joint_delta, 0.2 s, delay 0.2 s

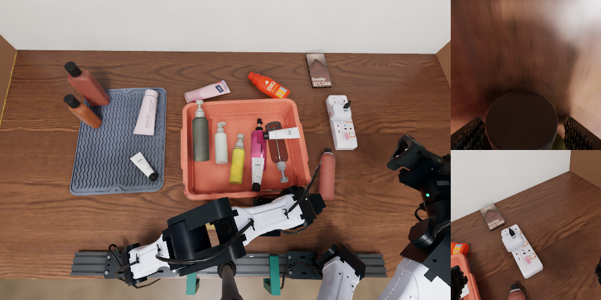R joints -44 42 54 -38 -24 0, 231 -376 350, 87 -30 -39, -38 -91 -14, 93. L joints -73 127 90 -67 -5 18, 126 -78 19, 1 26 -97, -100 1 -1, 56. Camera 53 30 802, 36 -1 -93, 1 -100 2

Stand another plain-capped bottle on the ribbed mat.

L500500500501498500444
